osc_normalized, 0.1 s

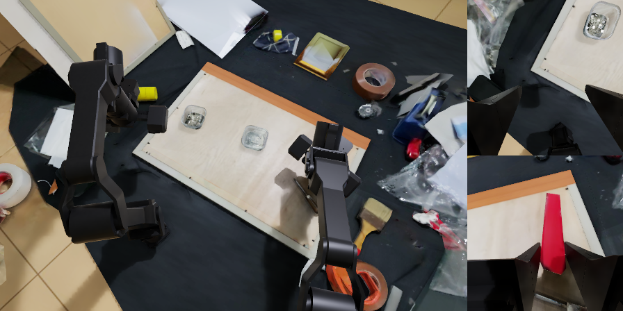R 455 32 72, 55 8 -83, 6 -100 -6, 29. L 134 416 166, 8 10 -99, 70 -71 -2, 86. Camera 50 -28 822, 29 30 -91, 72 -70 0

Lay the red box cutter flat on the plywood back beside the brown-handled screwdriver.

[-0.012, 0.017, -0.049, 0.000, 0.000, 0.000, 0.44, 0.000, 0.000, 0.000, 0.000, 0.000, 0.000, -1.00]
